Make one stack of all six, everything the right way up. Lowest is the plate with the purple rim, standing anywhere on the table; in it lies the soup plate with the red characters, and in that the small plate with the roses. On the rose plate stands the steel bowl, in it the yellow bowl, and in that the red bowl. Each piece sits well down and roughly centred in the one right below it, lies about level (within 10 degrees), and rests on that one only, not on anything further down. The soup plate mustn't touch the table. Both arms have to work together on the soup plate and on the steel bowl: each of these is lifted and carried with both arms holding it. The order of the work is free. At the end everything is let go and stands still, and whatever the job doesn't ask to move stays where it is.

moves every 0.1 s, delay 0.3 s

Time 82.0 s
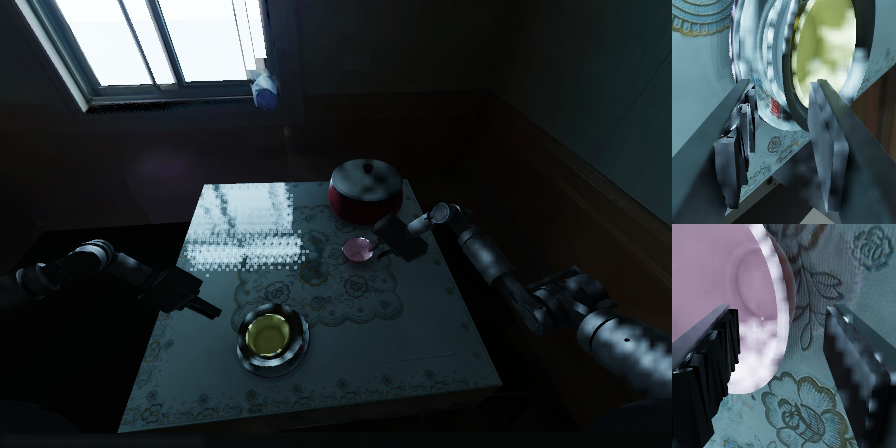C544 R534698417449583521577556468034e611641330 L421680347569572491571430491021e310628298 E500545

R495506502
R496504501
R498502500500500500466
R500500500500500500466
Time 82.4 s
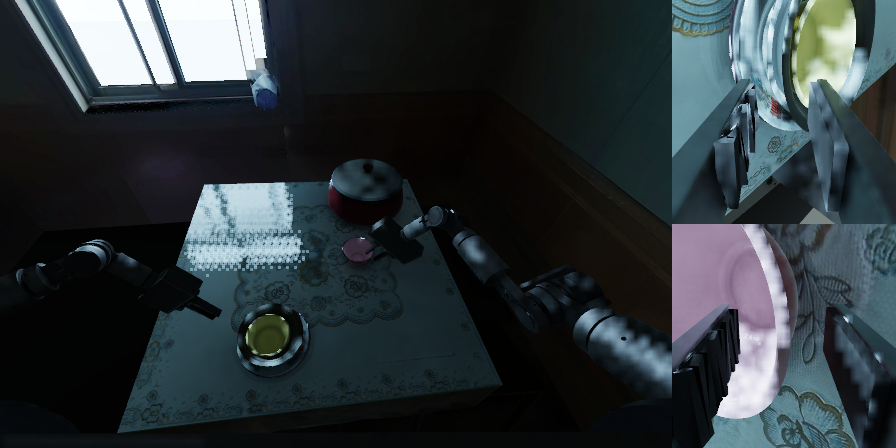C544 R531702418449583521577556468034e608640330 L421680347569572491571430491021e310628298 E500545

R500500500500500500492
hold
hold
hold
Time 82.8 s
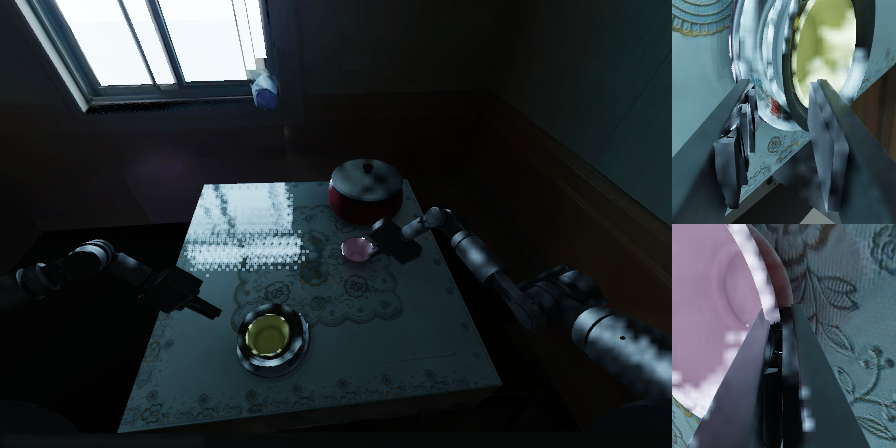C544 R530703418449583521577556469001e607639330 L421680347569572491571430491021e310628298 E500545

R499491499
R497482497
R491472489
R485464481
R483461480
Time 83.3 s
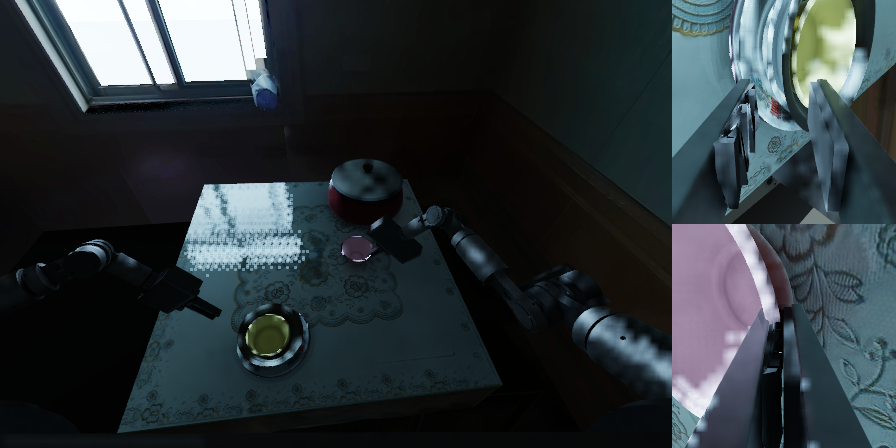C544 R530700418449583521577556468001e607639330 L421680347569572491571430491021e310628298 E500545

R482460479
R481460479e487500496
R482460479e485498497
R484467483
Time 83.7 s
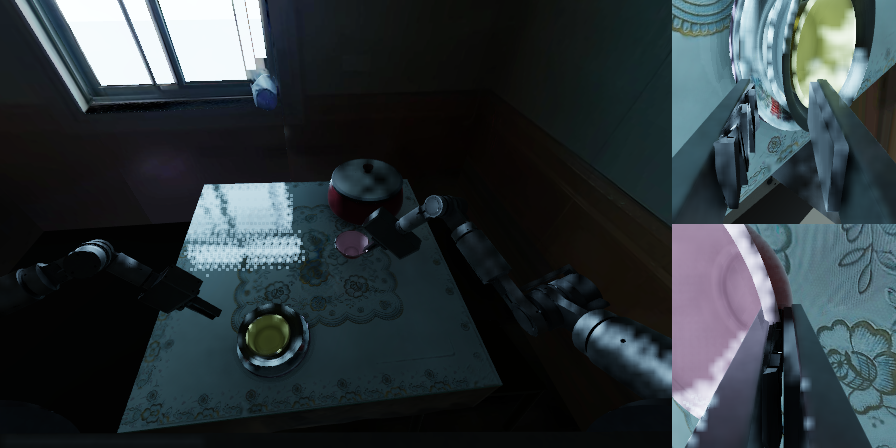C544 R524684410449583521577555468001e607641329 L421680347569572491571430491021e310628298 E500545

R488475488
R494487494
R499497499
hold
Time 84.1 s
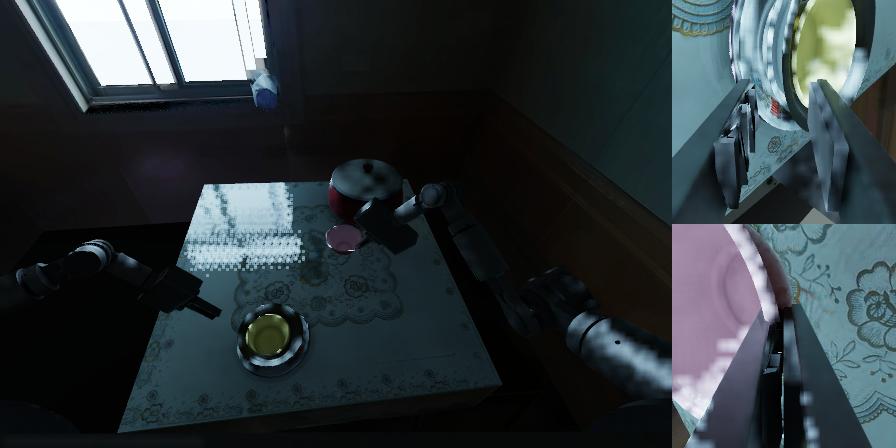C544 R517669401449583521577556468001e602640328 L421680347569572491571430491021e310628298 E500545

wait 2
R482505485500498499500e492502495
R439515446499492498500e471506483
R400520402499486498500e452510469
R389517374501484499500e445509459
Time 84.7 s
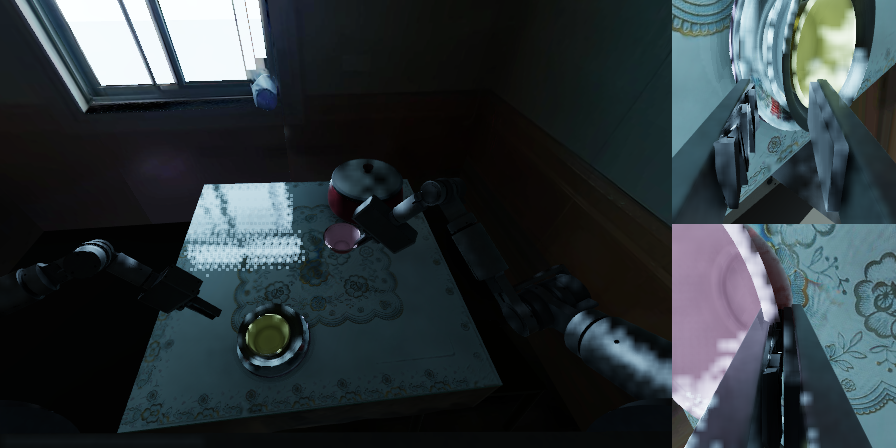C544 R514667399449583521577555469001e599640327 L421680347569572491571430491021e310628298 E500545

R406509377501485500500e452506460
R442502415501490501500e469502473
R479499467501496501500e489501489
R497500495
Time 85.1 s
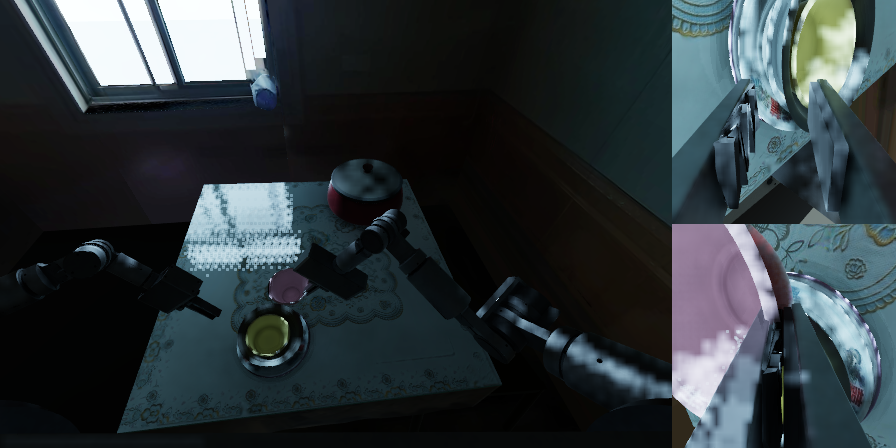C544 R475674355448584511583554485001e583643315 L421680347569572491571430491021e310628298 E500545

hold
hold
hold
R500505499
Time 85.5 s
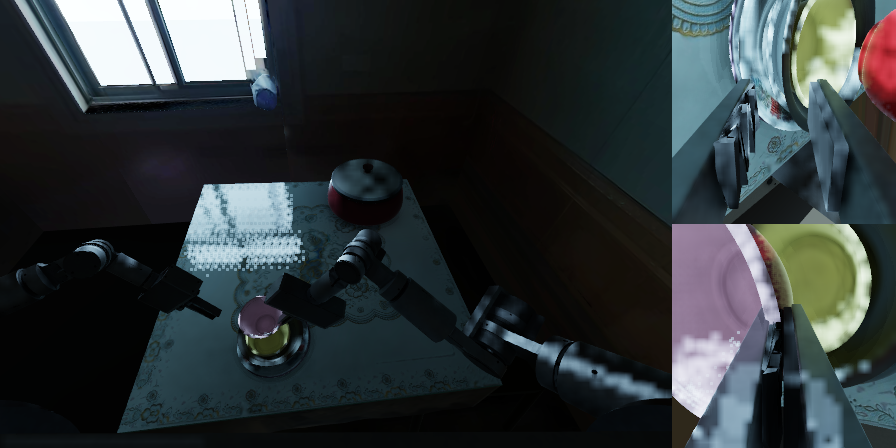C544 R465675340446584508583555490001e576644309 L421680347569572491571430491021e310628298 E500545

R500510499
R501512499
R500512499
R500513499
R501513499
R501512500
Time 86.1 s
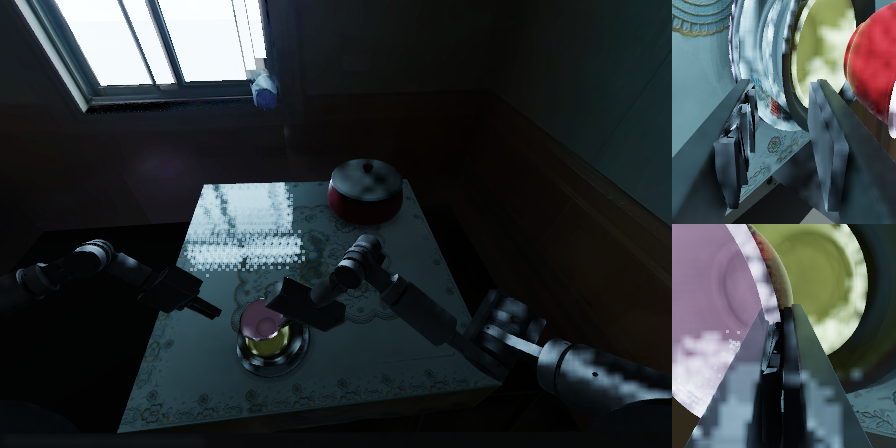C544 R465679340446584509583555490001e577645308 L421680347569572491571430491021e310628298 E500545

R500512500499500499500e503500502
R500513499e503500502
R500512500
R500512500
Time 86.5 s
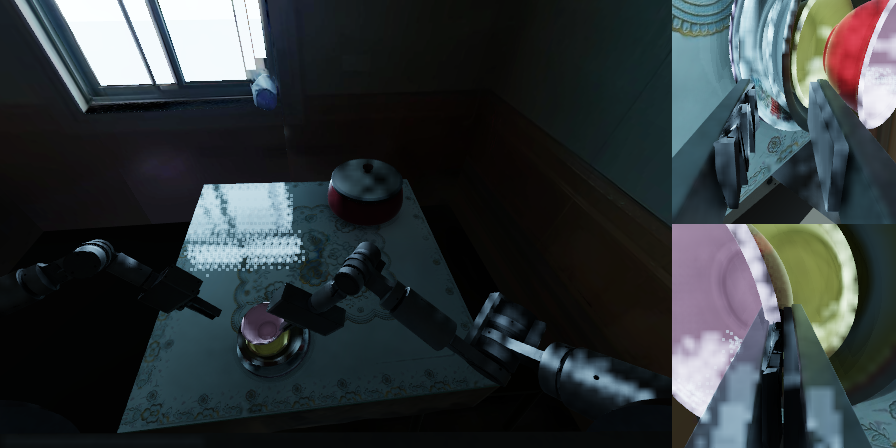C544 R465684340446584508583554490001e578646307 L421680347569572491571430491021e310628298 E500545

R501512500
R501512499
R500512499
R500509500
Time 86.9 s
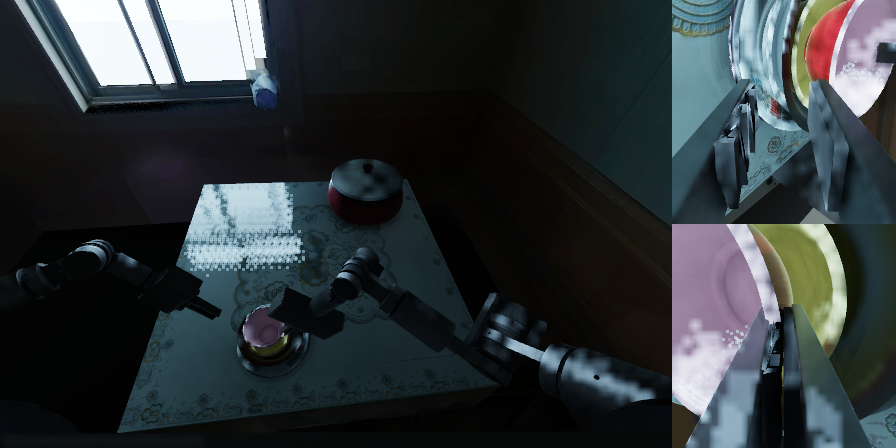C544 R465689340447584508584554490001e579647306 L421680347569572491571430491021e310628298 E500545

R500505500
R499502500500500500514
R499500500500500500513
R504492499
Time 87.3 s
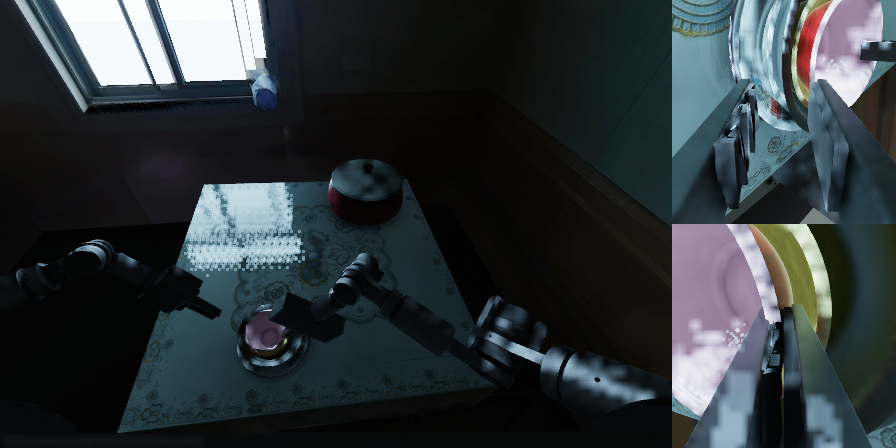C544 R465694340447584508584554490001e579648305 L421680347569572491571430491021e310628298 E500545

R509484498
R517473498
R523464498
R524462498
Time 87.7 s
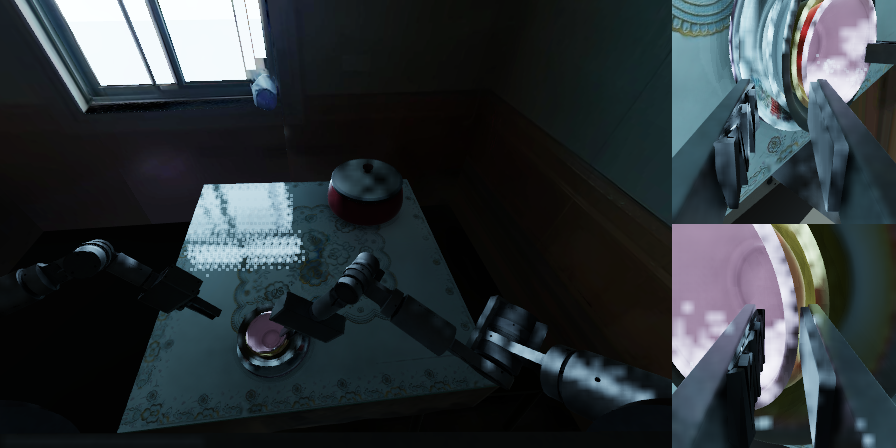C544 R466692339447584508584554490014e580648306 L421680347569572491571430491021e310628298 E500545

R525461497
R520468498500500501530
R515475500500500501530
R508487500500500500506
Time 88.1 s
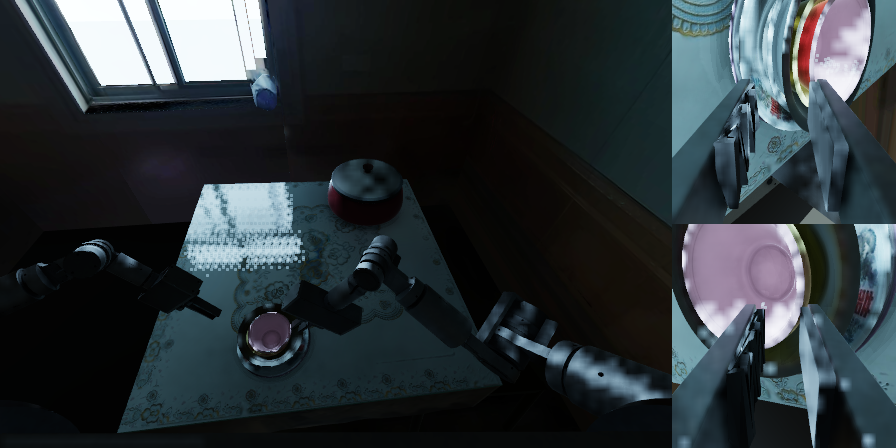C544 R476676338447584508584554490014e585649309 L421680347569572491571430491021e310628298 E500545

R501498501
hold
hold
hold
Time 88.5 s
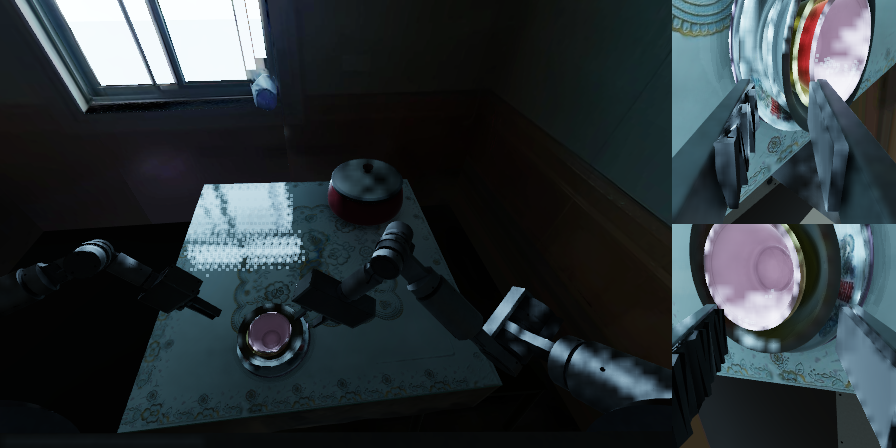C544 R482668337446584508584554490044e587648312 L421680347569572491571430491021e310628298 E500545

hold
hold
hold
hold
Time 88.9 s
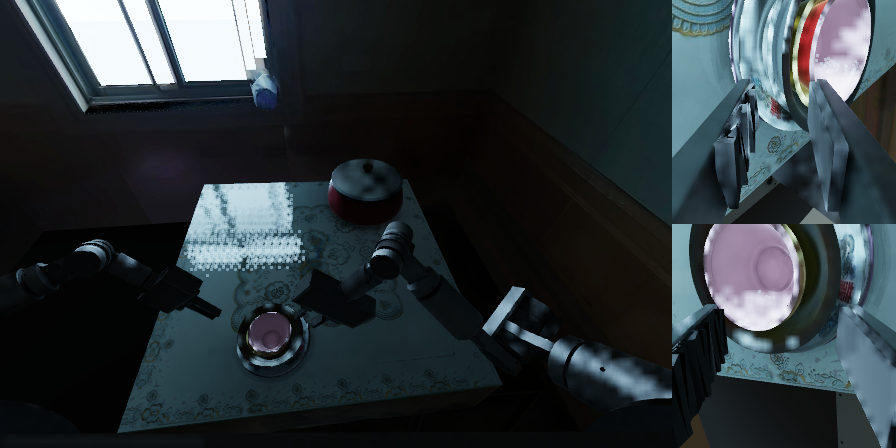C544 R481668337446584508584554490044e587648312 L421680347569572491571430491021e310628298 E500545

hold
hold
hold
hold
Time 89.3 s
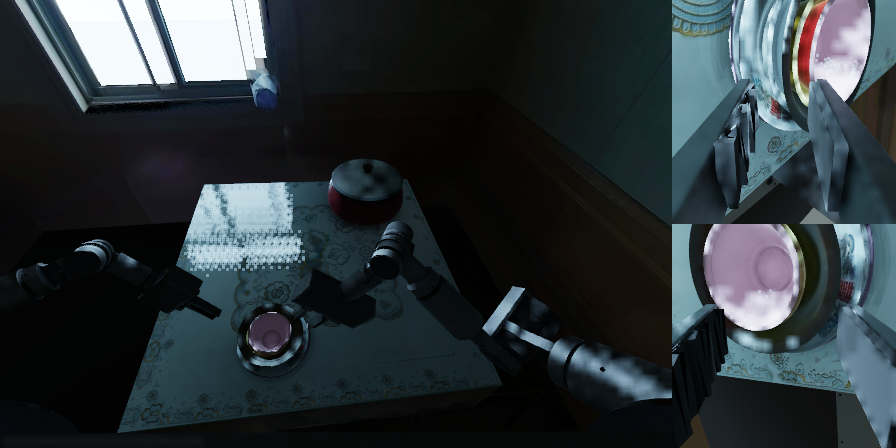C544 R481668337446584507584554490044e587648312 L421680347569572491571430491021e310628298 E500545

hold
hold
hold
hold
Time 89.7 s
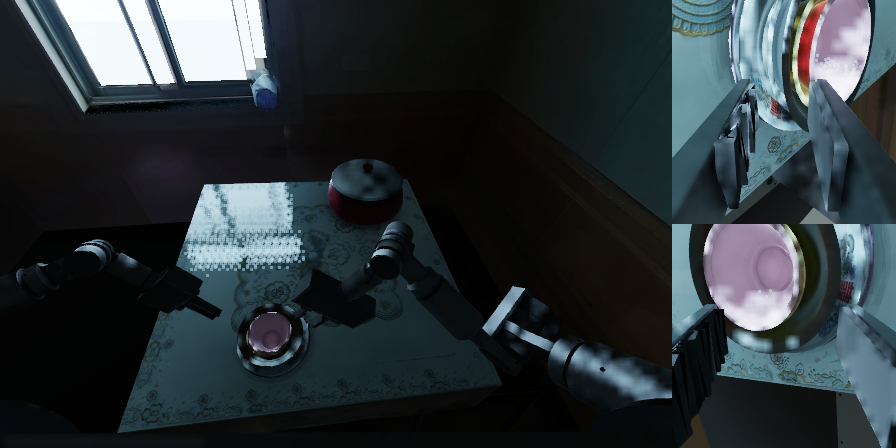C544 R481668337446584507584554490044e587648312 L421680347569572491571430491021e310628298 E500545

done
